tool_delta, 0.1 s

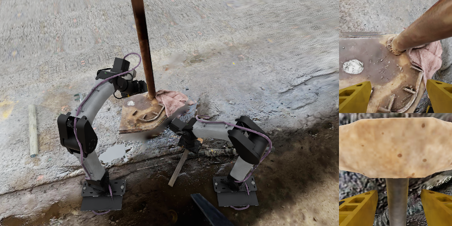R 96 896 378, 5 100 8, 89 -1 -46, 56. L -165 706 603, 34 83 43, 92 -38 0, 70. Camera 916, -1 83 56, 100 1 0

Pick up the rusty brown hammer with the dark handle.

R500500500500500500496 L500500500500500500501
